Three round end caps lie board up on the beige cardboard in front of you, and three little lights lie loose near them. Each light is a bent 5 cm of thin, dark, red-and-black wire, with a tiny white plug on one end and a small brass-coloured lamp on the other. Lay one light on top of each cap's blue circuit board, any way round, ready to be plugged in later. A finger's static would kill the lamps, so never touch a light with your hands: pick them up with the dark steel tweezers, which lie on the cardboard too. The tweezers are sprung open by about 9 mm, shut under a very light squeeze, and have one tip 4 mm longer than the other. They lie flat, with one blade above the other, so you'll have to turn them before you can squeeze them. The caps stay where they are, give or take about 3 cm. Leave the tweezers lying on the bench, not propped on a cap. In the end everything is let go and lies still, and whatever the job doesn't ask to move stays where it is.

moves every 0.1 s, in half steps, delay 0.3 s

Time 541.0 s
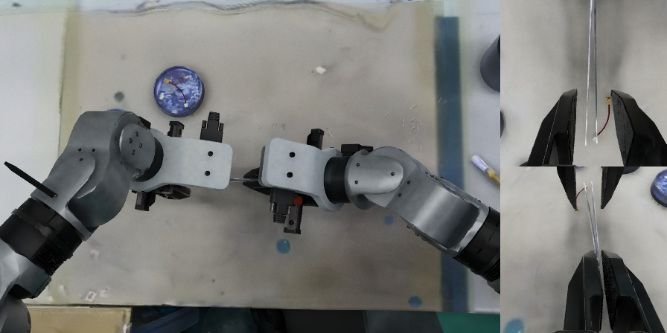C580 R475673268413549508512507599003e551646237 L460678268521597491488493401025e430616235

R499504496 L503508497
R499504496 L501506496
R499504496 L499504496
R499502496 L499504496
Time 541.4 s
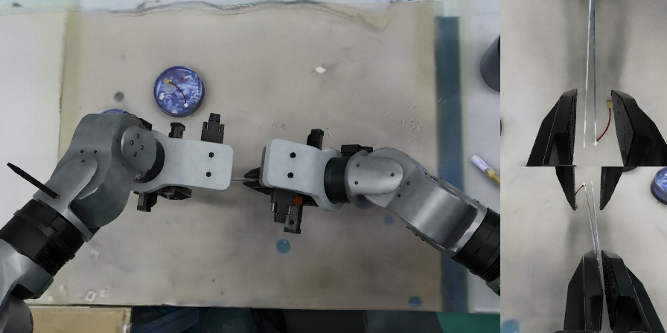C580 R475675268413548508512506599003e551646237 L460679268522597491489494401025e430617235

R499502496 L499504496
R499502496 L499504496
R499502496
R499502496
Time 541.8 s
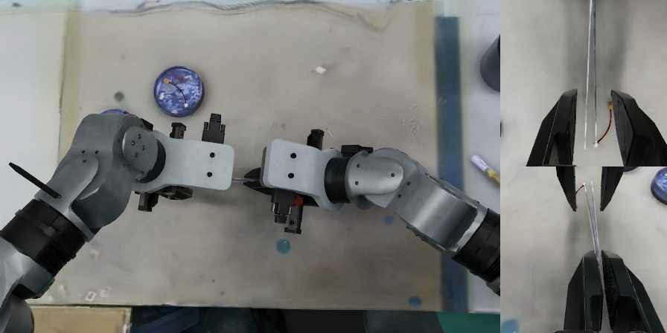C580 R475675268413548508512506599003e551646237 L460679268522597491489494401025e431617235

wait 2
R497496497 L497492501
R496488494503500499498 L495486502
R495492496 L497490503
R497496501 L501496504
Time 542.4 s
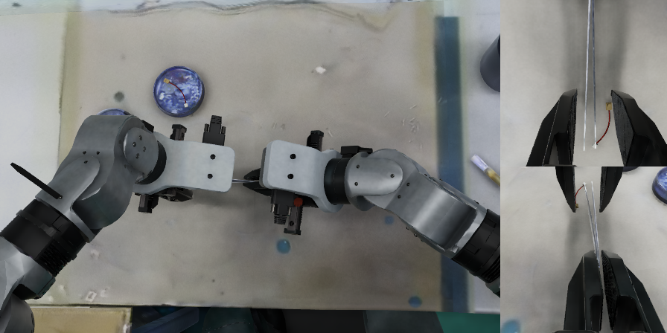C580 R475675268413548508512507599003e551646236 L460680268521597491488493401025e431617235

R499500504 L502502505
R499502504 L502504505
R500502506 L501504504
R500502506
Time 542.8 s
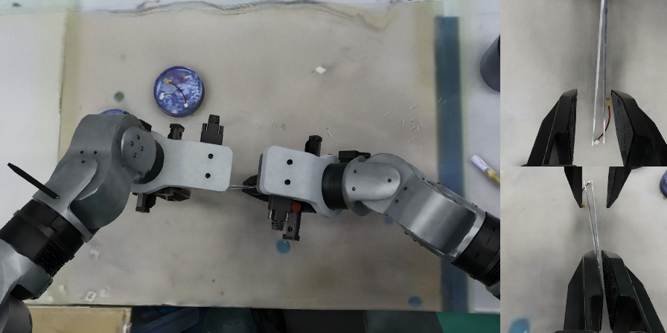C580 R475675266413549507511507599003e551646236 L459679268521597491488493401025e430617235

R500500506
R501500504
R501500504
R501500504
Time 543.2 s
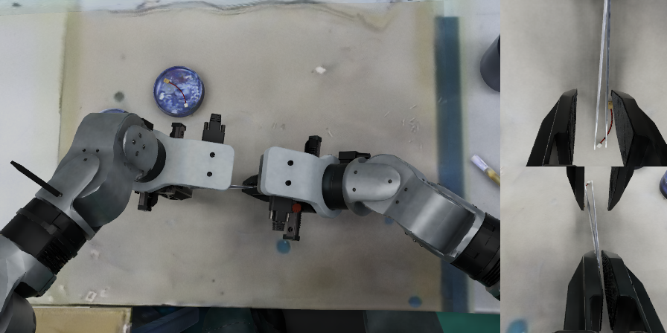C580 R475675266413549507511506599003e551646236 L460680268521597491488493401025e431617235

R501500504
hold
L501500498502500501493
L500498494502500501493
L499498489
L498500493
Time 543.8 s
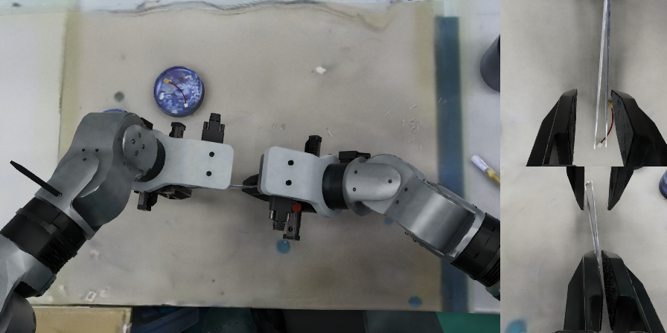C580 R475675266413548507511506599003e551646236 L460680269521597491488493401023e431617235

L499500496
hold
hold
hold
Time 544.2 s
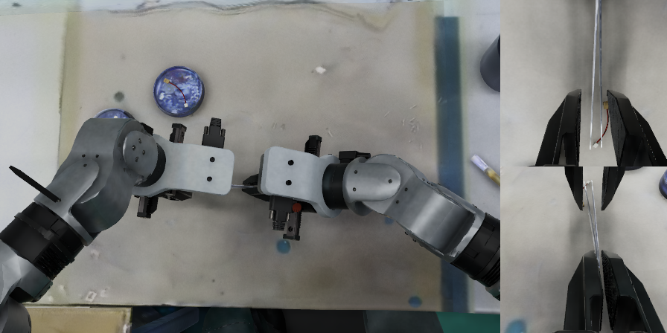C580 R475675266413548507511506599003e551646236 L460679267521597492488494401018e430617235

hold
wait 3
L500500500500500500488
L500500500500500500488
L500500500500500500495
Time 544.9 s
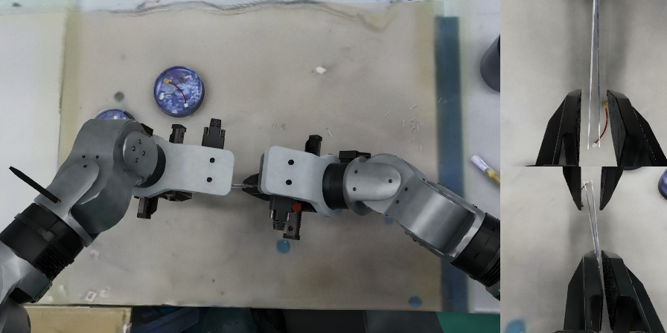C580 R475675266413548507512506599003e551646236 L460679267521597492488494401018e430617234

hold
hold
hold
hold
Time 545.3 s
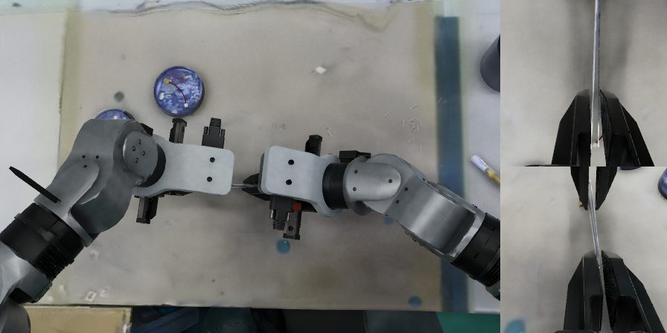C580 R475675266413548507512506599004e551646236 L460679268521597492488495401007e430617234

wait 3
R500478500 L500480500
R500456500 L500458500
R500462500 L500464500
R502480501 L500482500
R502494501 L500494500
R501496503 L499496502
R501496503 L499496504
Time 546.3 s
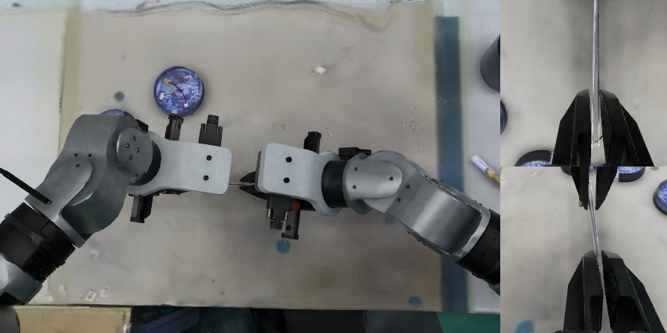C580 R475671266413549507511506599004e551646237 L459675267520598492487495401007e429614234

R501496503 L499496504
R501496503 L499498504
hold
hold
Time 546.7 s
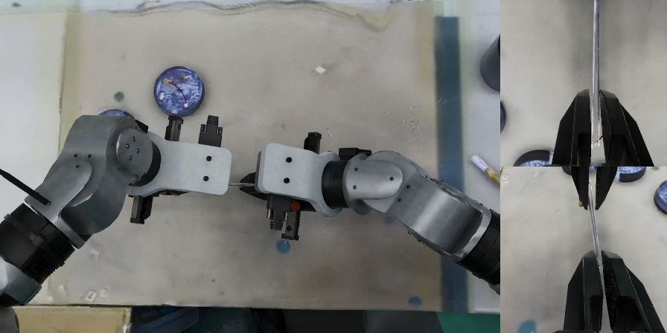C580 R475670266413549507511506599004e552645237 L459675267521598492487494401007e429614234

hold
hold
R487500500 L487500500
R477498500 L477498500
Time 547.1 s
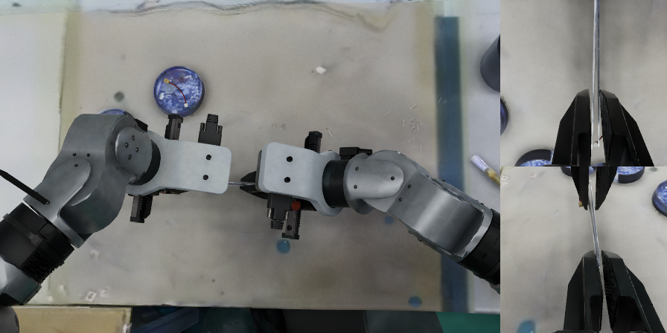C580 R475670266413549507512506599004e551645237 L460674267521597492487495401007e429614234

R466498501 L468498500
R466500501 L466500499
R475502500 L475502498
R475502498 L477504498
R471500498 L473502497499502497500
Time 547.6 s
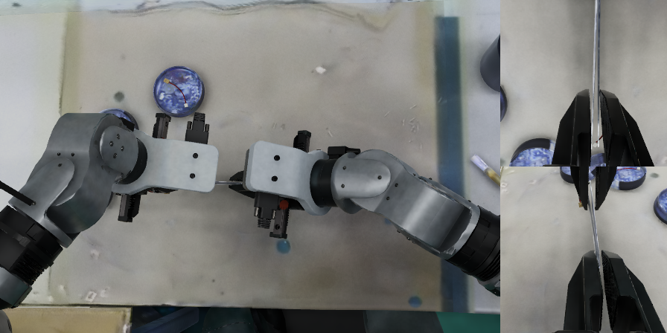C580 R471669267413548507512506599004e549646239 L456673268521597492488495401007e428613233

R465500498 L467502497
R465500498 L467502497
R473502497 L475502498
R475502498 L477504498
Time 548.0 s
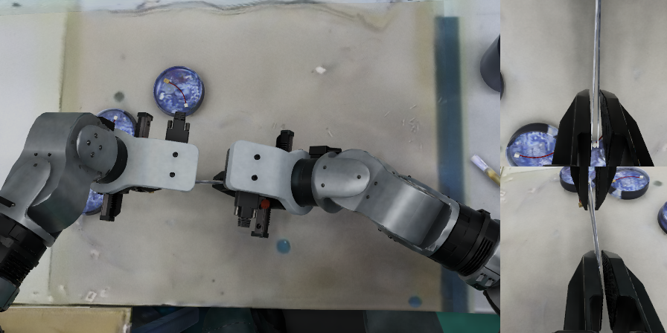C580 R466669267413548507512507599003e545647240 L451673268522597492488495401006e426613231

R475504498501500498498 L477506498
R473504497 L475506498
R475504498 L475504498
R477502498 L477504498
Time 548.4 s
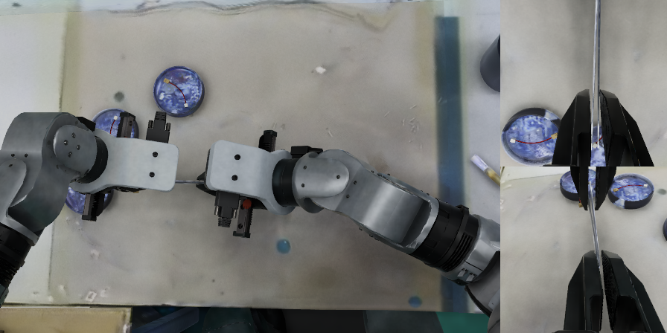C580 R462669267413548508512507599003e541648242 L447673268523597492488495401006e425613230

R478504497 L480504497
R482502498 L484504499
R484504497 L484506497
R484504497 L486506497
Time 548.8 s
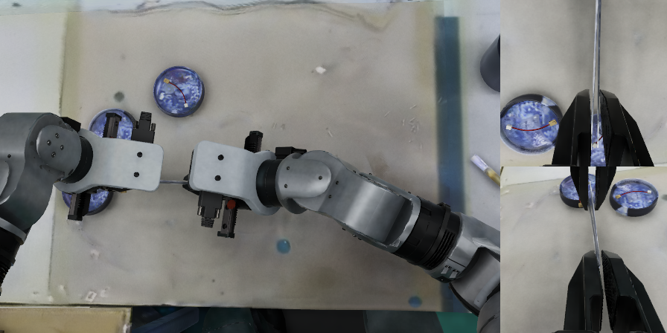C580 R458669267413549508513507599003e538648242 L443673268523597492488495401006e425613230

R484506497 L486508497
R486506497 L486506497
R488506498 L486506497
R488504498 L488506498
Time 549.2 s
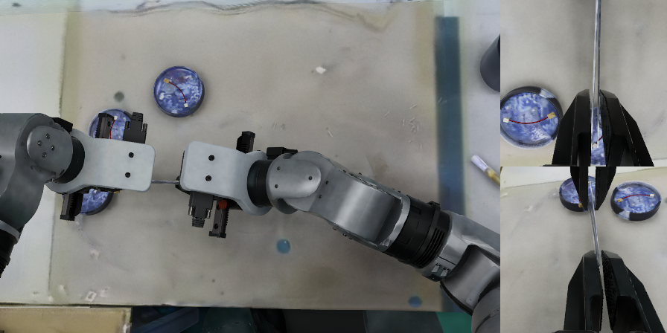C580 R456669267413549508513507599003e536649243 L441674268523597492488495401006e425613229

R486504497 L488506498
R486504497 L488506498
R488506498 L486506497
R488506498 L488508498
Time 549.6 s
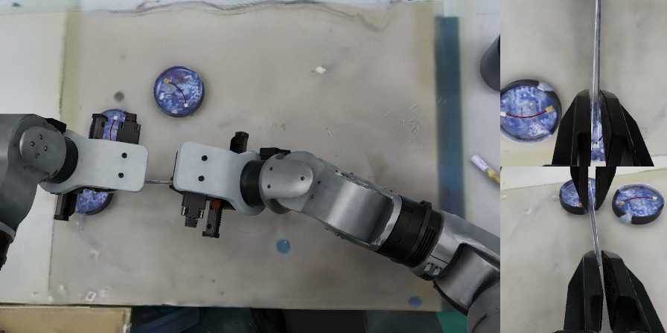C580 R454670267413549508513507599003e534649243 L439674268523597492488495401006e425614229

R488506498 L489508496
R489506496501498496498 L489506496
R489504496 L487506495
R488504498 L487506495
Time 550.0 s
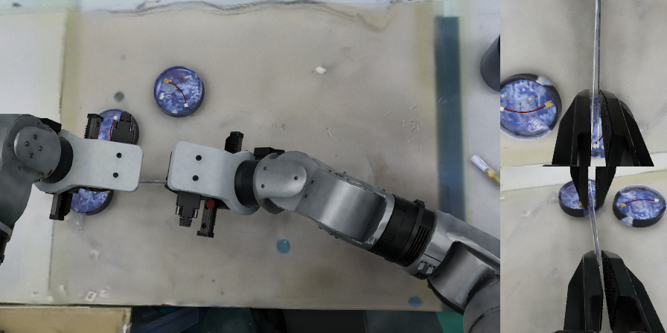C580 R453670267413549508513507599003e533649244 L438675268523597492488495401006e425614229

R491504497 L491506497e502494505
R492504497 L492506497e502494505
R495504496 L494506494
R497504497 L496506494
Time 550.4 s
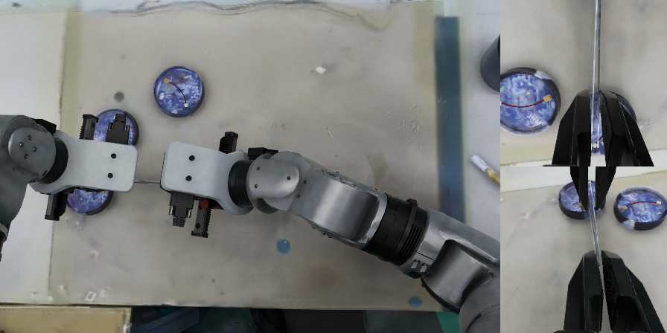C580 R451670267413549508513507599003e531649244 L436675269523597493487495401006e425614229

R497502497 L495504496
R497502497 L495504496
R497500497 L495502496
L496502499
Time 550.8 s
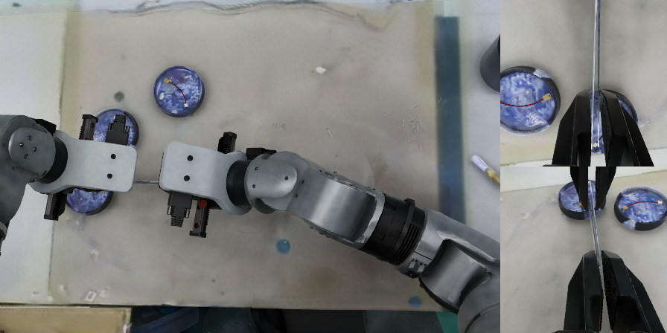C580 R451671267414550508513507599003e531649244 L436675268523597492487495401006e425614230

hold
hold
hold
hold
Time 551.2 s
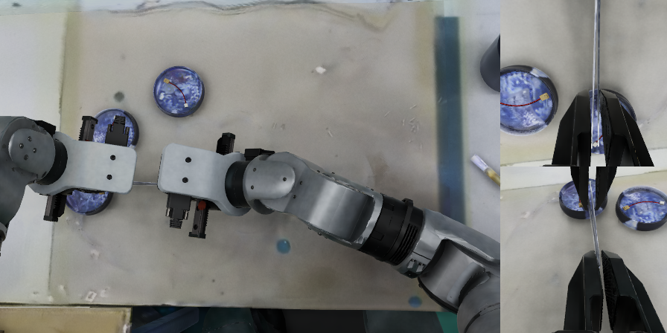C580 R451671267414550508512506599003e531649244 L436676268523597492487495401006e425614230

L500500500501502498530
L500500500501502498530
L504498501501502498518
L508500503
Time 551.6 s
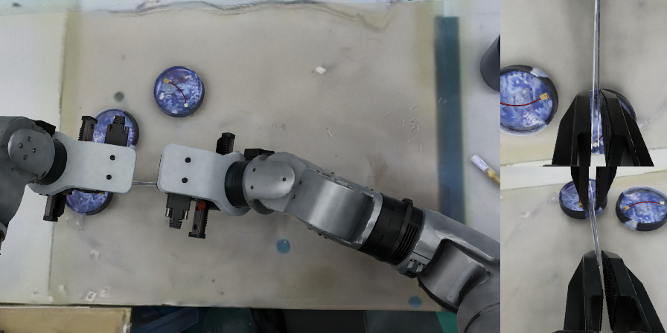C580 R451671267414550508512506599003e531649244 L435676268523597492488494401012e425614230

L508500503
L506500502
hold
R499470497 L502450501
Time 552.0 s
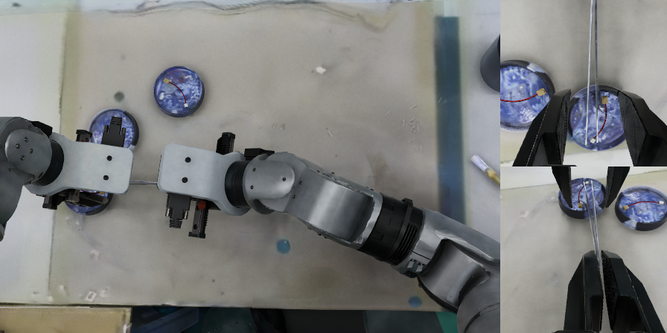C580 R451671267414550508513506599003e531649244 L435676268522597491488494401035e425614230

R498440499 L502402501
R510420489 L496376482
R520418477 L495378460
R518446479 L499424466
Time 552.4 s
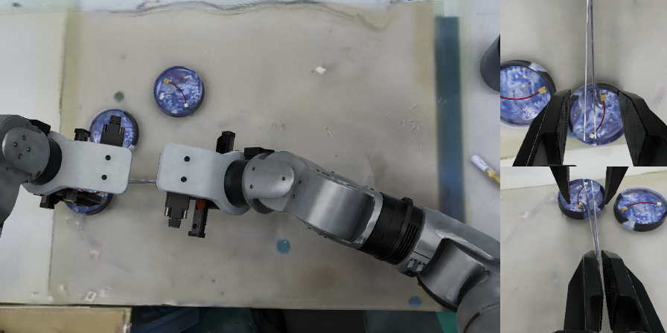C580 R451669267414551509513505599003e530648245 L434671268521597491487494401035e424611229

R510476491 L510468484
R501496496 L511496499
R499498497 L506496502
R497498497 L503496503
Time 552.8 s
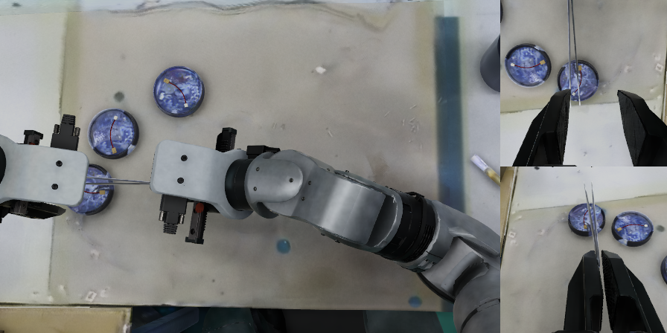C580 R453657266414551509513505599003e529647247 L431653263521597492488494401035e420602222

R499498497 L503496503
L501498503
hold
hold
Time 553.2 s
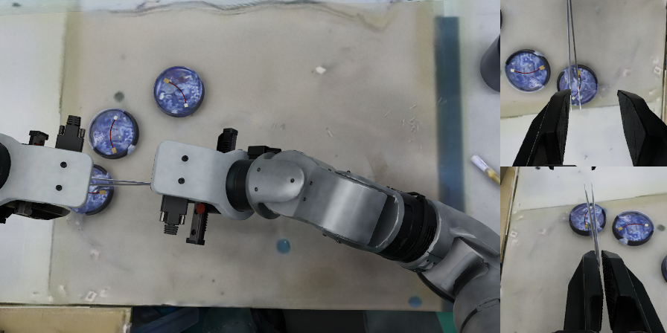C580 R453657265414551509513505599003e529647247 L433653263522597491487494401035e420602222

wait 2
R500502500e501502496
R504510501499502502498e509504493
R513522506501506503498e522508484
R521536507503508503498e536510474
R528546503506508502498e545512467
R531550496507506505498e550510460
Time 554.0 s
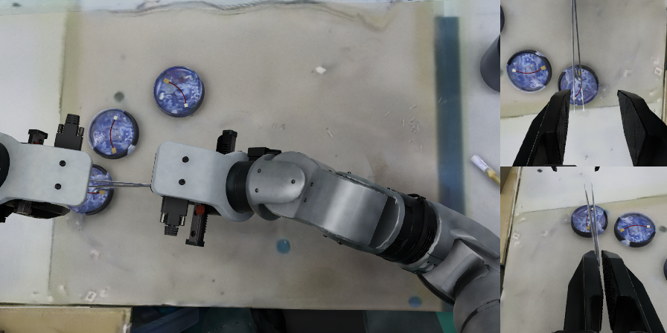C580 R453656265414550508513506599003e529647246 L433653263523597491487494401035e420602222

R537552485509502505498e556506456
R539552473509500505498e557502452
R540550463509498505498e555498451
R540544452507494505498e553492451
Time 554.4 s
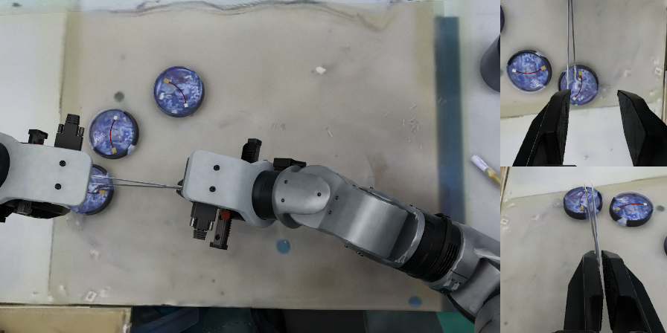C580 R459665265413547513518505598003e538649240 L433653263523597491487494401035e420602222

R540538444505492504498e548488453
R535530440504490506498e542486457
R529524440502490505498e536486464
R524518449501490504498e527488471
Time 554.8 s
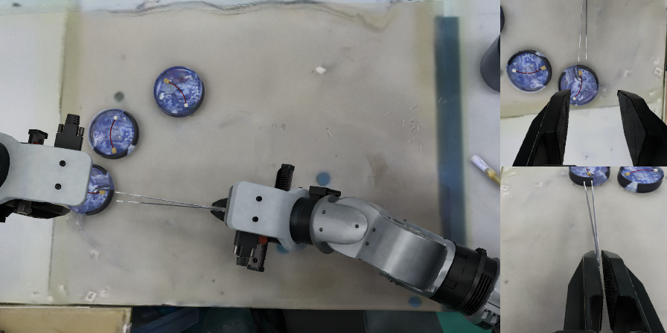C580 R467674259412545515518502598003e548649231 L433653263523597491487494401035e420602222

R515512463499494502498e517492481
R508508477e510496491
R505508485
R506508487
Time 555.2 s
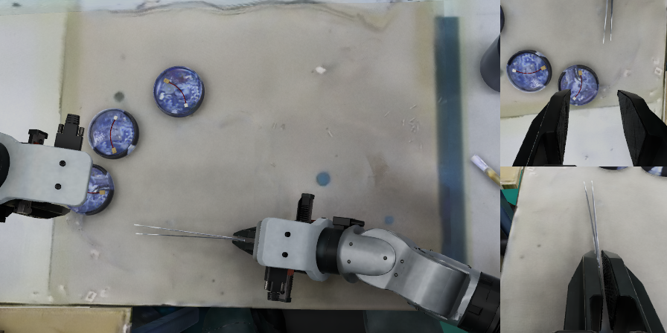C580 R472677251410541512514500599003e554647225 L433653263523597491487494401035e420602222

R506508489
R504508489
R504508489
R503506491
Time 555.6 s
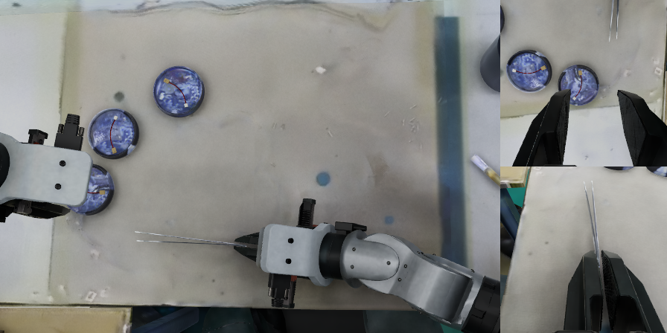C580 R472677249409541511512500599003e554646225 L433653263523597491487494401035e420602222

R502504494
R501502496
R503502499
hold
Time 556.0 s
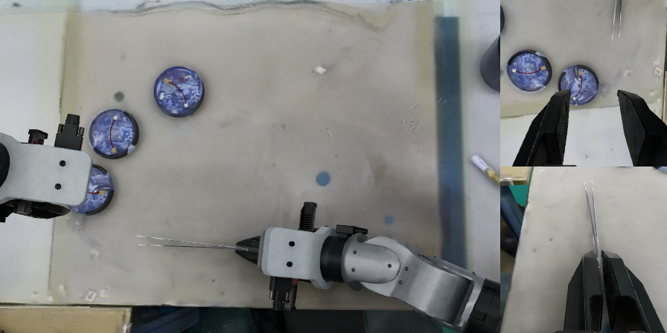C580 R472678248409541511512501599003e555646224 L433653263523597491487494401035e420602222

R501502498500498500530
R502502501500500500530
R500502500500500500520
hold
hold
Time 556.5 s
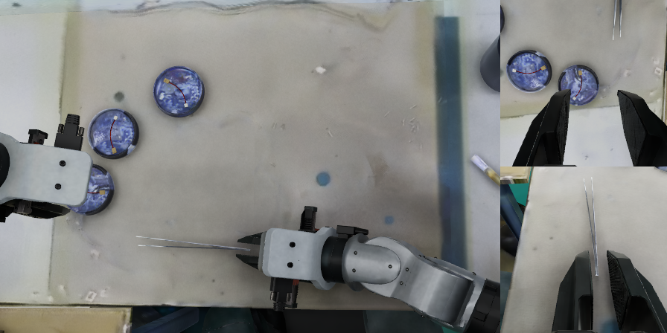C580 R473678248410542511512501599020e555646224 L433653263523597491487494401035e420602222

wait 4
R522464499
R544428496
R542390495
R524370498
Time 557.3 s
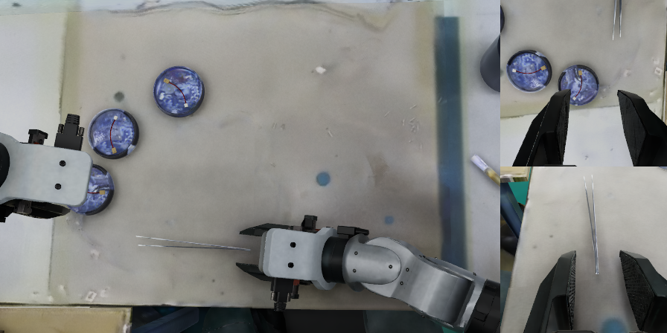C580 R473678248410542511512501599031e556645224 L433653263523597491487494401035e420602222

R510408497
R506458496
R503492499
hold
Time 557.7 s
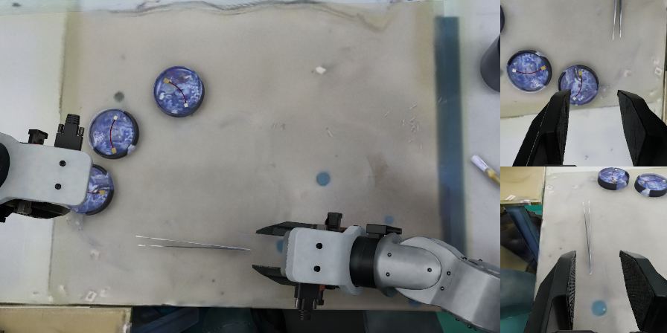C580 R479661248410541510511500599031e563640224 L433653263523597491487494401035e420602222

hold
hold
hold
hold
